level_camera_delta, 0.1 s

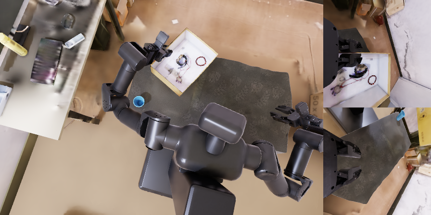R 701 1142 162, -33 83 45, 81 0 59, 34. L 36 1030 510, 45 73 51, 75 0 -67, 4. Camera 1403, 0 99 16, 100 0 0

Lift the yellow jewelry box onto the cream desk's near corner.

R500500500500500500501 L438463518500489500496
